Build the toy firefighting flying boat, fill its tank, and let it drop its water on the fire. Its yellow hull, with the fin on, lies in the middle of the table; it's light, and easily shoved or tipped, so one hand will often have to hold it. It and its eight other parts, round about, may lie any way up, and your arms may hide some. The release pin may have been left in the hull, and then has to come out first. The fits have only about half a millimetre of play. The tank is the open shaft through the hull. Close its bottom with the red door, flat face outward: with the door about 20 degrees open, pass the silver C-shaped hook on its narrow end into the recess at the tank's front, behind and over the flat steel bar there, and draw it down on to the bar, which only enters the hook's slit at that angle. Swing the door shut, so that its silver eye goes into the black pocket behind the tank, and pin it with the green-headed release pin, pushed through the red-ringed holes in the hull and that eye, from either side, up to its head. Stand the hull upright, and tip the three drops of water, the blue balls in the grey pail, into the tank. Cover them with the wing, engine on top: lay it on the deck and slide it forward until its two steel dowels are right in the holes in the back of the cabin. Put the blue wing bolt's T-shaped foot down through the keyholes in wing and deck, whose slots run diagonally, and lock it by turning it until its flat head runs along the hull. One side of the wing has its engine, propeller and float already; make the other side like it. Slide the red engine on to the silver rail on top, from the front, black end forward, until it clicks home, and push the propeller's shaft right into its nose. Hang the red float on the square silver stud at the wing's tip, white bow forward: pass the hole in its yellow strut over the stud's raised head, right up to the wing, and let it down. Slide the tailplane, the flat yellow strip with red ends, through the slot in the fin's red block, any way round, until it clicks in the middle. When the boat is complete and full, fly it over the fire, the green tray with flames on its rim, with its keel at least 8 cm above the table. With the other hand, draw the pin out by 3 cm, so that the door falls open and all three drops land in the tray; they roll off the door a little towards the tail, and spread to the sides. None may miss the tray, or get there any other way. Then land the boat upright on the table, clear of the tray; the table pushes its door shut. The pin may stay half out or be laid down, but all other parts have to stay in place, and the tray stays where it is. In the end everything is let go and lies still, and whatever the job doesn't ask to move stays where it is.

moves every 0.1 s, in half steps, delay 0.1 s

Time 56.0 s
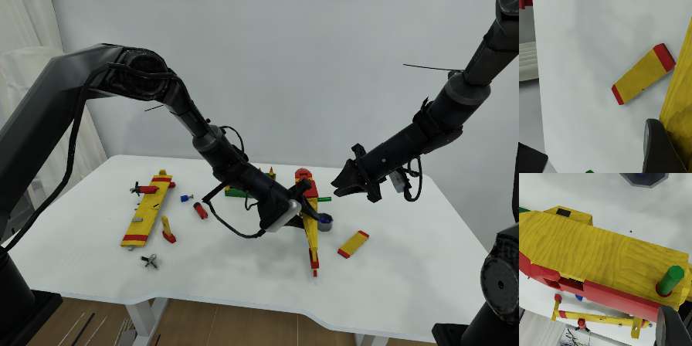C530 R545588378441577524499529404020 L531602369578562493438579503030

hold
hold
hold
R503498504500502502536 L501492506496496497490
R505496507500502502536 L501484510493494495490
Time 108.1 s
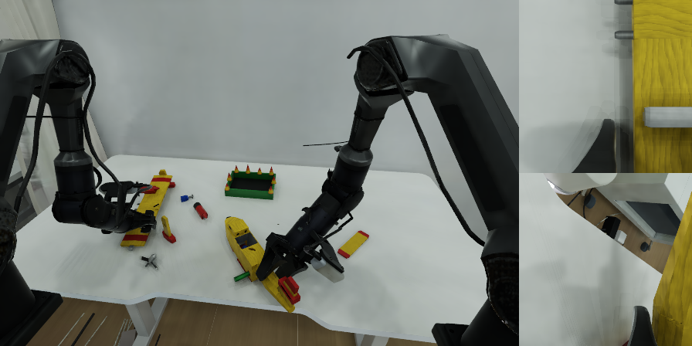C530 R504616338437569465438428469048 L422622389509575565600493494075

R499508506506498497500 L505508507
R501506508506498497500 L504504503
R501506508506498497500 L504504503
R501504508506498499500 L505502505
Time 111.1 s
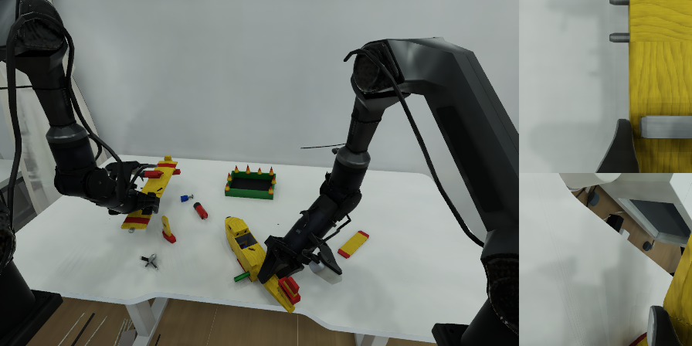C530 R503617339438571466438429467030 L429607390513578562599493488060

L544422484498520502490
L542422482500520502490
L544426480501520504490
L555440475499526504490
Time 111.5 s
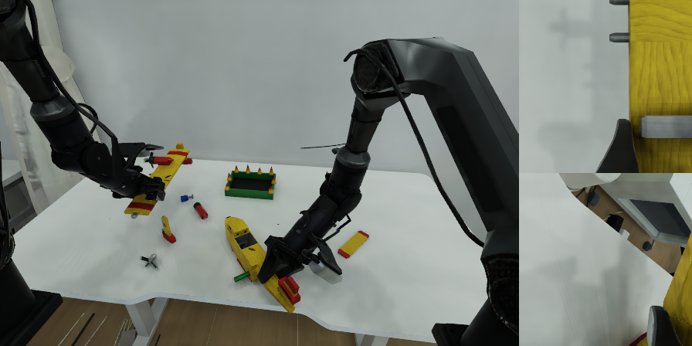C530 R503617339438571466438429467030 L436595388518579559597494478060

L563454472499528506490
L571466471499532506490
L579470474503536506490
L557476487504526503490
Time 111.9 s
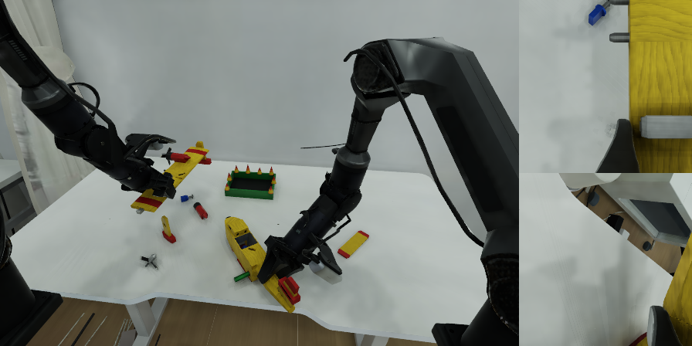C530 R503617339438571466438429467030 L447590381525582551593496462060

L556476485504526501490
L564474480502528502490
L553476485504522501490
L556476481504526501490
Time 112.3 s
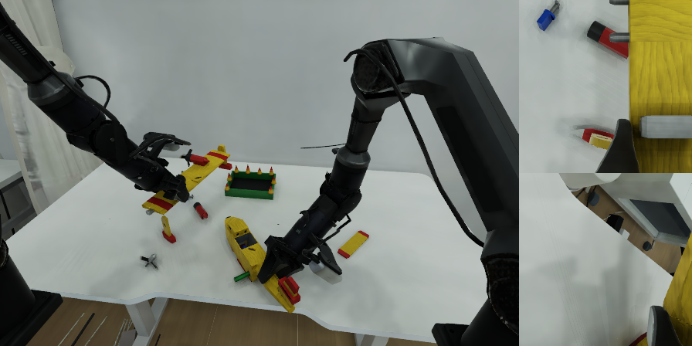C530 R503617339438571466438429467030 L455588376530583546586496450060

L563474474504530503490
L552476479504522501490
L553476473504526501490
L558474466504528501490
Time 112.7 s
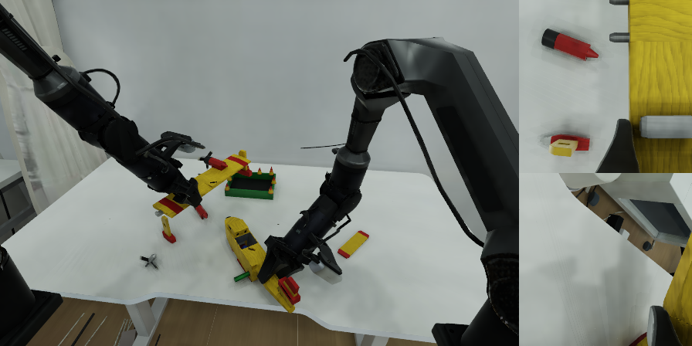C530 R503617339438571466438429467030 L463587371534585541579498439060

L547476476504522499490
L549484471504524499490
L554490465504526499490
L557512460504530501490
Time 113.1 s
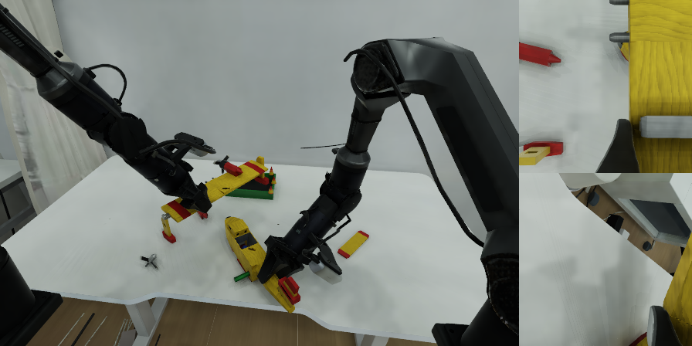C530 R503617339438571466438429467030 L471585364538586534570498428060

L555534461504530503490
L538530479504520501490
L534538483506518499490
L534546479506516497490
